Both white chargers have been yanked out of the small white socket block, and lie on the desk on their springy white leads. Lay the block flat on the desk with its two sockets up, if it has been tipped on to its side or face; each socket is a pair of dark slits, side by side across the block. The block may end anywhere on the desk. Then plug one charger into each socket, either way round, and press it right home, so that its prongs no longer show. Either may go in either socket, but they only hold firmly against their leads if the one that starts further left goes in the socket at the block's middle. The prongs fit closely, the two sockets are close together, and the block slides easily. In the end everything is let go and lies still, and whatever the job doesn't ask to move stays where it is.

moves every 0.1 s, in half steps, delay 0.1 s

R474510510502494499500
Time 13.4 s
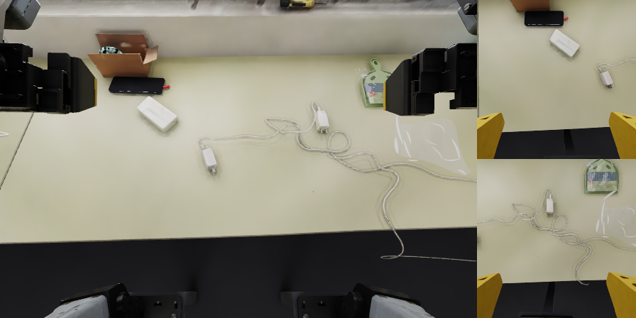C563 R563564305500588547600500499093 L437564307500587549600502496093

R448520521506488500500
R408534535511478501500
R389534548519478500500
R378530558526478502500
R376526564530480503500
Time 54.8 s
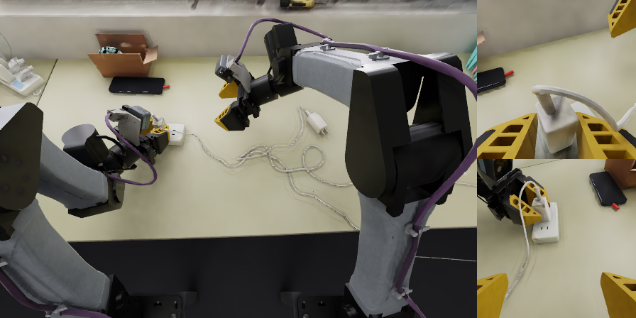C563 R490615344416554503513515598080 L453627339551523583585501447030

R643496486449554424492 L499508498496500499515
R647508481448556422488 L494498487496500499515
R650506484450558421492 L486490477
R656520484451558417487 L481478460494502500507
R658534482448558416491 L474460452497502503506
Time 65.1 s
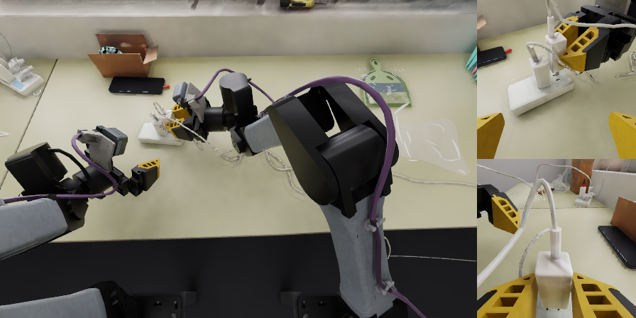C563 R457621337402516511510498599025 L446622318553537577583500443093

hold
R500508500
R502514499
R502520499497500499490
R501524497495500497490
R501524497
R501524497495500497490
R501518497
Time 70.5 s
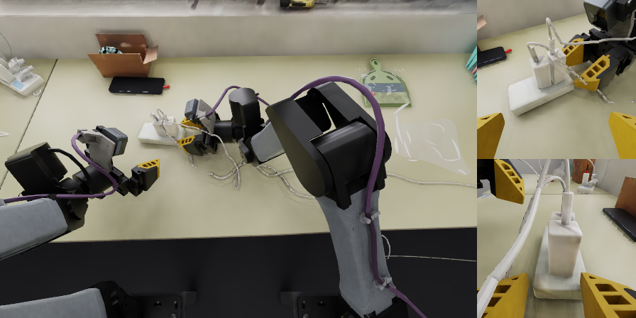C563 R464630335403520511510494599044 L446622318553537577583500443093

R527400504607476493500
R508416504613474492500
R504432507614474489500
R503440537606476492500
R505436570599478494500
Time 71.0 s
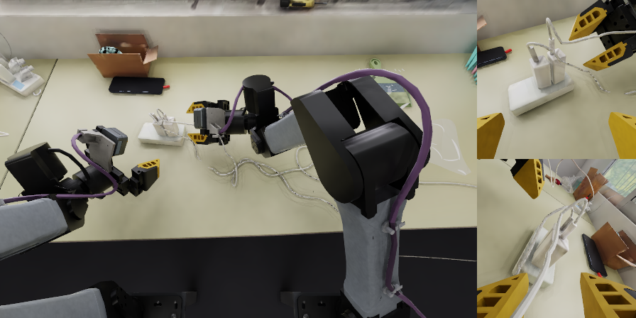C563 R469622337402519512498438578044 L446622318553537577583500443093

R512432597570484497500
R520454603539490496500
R522482581509492495500
R519494561494494494500
R513498529488492495500
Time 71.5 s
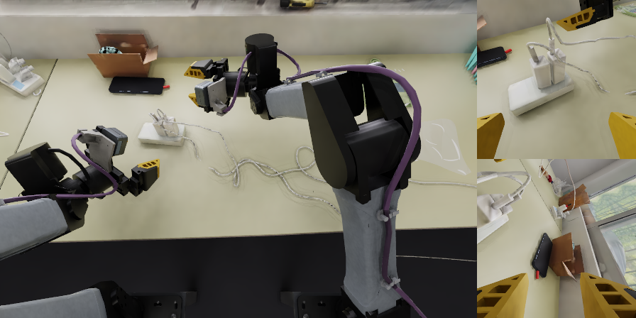C563 R470610356402514514494411546044 L446622318553537577583500444093

R509498510489494497500
R510500497489494497500
R509502495489494499500
R510500497491496499500
R508496499492496501500
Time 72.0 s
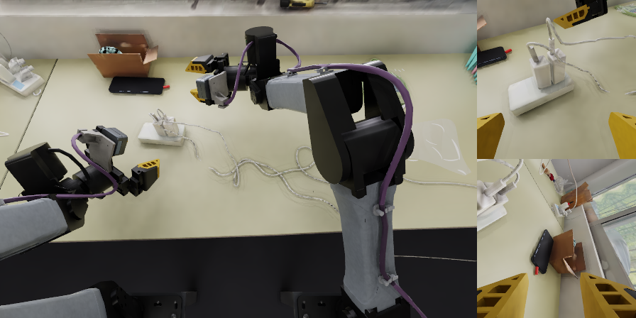C563 R470611359402516512491413548044 L446622318553537577583500444093

R509496501494498500500
R507494502
hold
hold
hold
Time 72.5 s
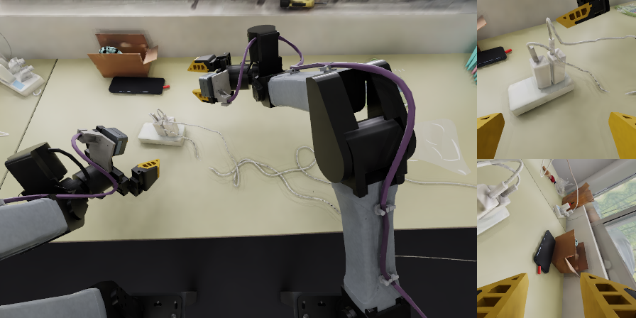C563 R471610359402517510491414551044 L446622318553537577583500444093

R498496501
R498496501
R498496501
hold
hold
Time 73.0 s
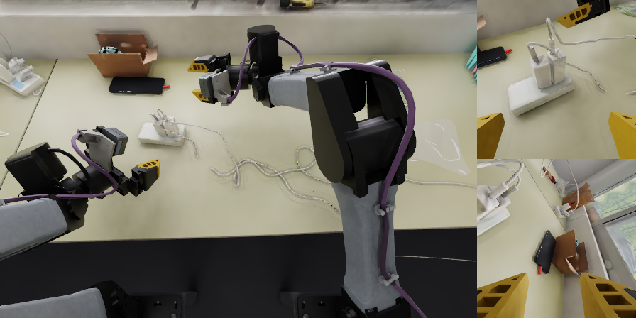C563 R471610359402517510491414551044 L446622318553537577583500444093

hold
hold
hold
hold
hold
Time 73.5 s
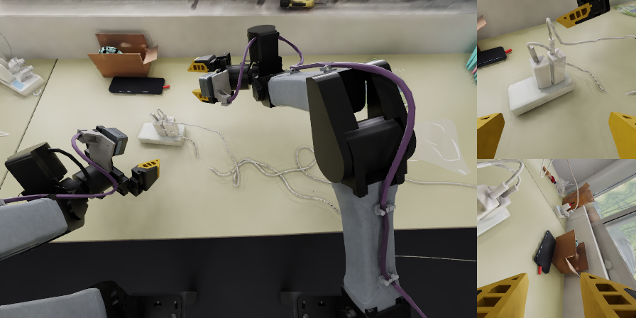C563 R471610359402517510491414551044 L446622318553537577583500444093

hold
hold
hold
hold
hold
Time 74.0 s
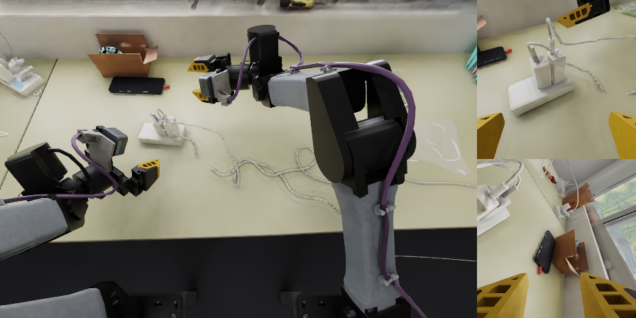C563 R471610359402517510491414551044 L446622318553537577583500444093

done
